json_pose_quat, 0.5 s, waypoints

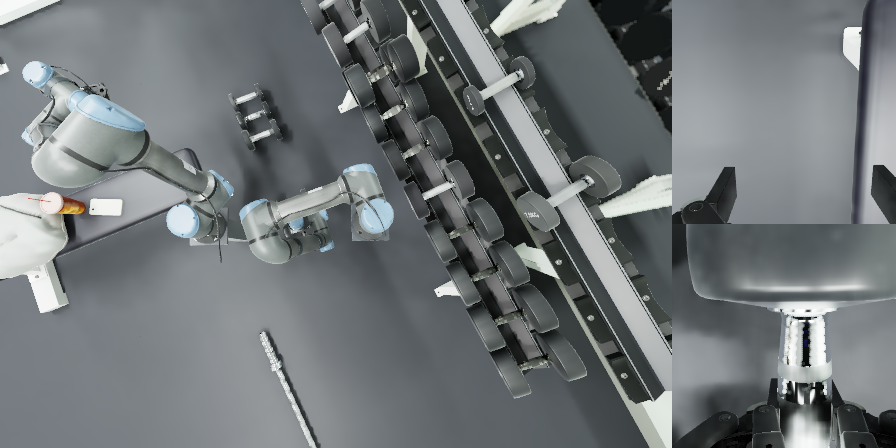R 23 -3 57, -1 1 -100, -93 -37 0, 30. L 434 694 601, 0 0 -100, -93 -37 0, 87. Camera -127 -185 1708, 10 -1 -99, -3 -100 1
{"right": {"position": [0.023, -0.003, 0.057], "rotation": [0.002, -0.828, 0.561, 0.006], "gripper": 0.030}, "left": {"position": [0.434, 0.694, 0.601], "rotation": [0.000, -0.829, 0.560, -0.001], "gripper": 0.087}}

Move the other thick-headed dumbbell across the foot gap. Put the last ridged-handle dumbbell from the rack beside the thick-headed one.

{"right": {"position": [0.024, -0.003, 0.049], "rotation": [0.001, -0.828, 0.561, 0.006], "gripper": 0.007}, "left": {"position": [0.436, 0.703, 0.604], "gripper": 0.088}}
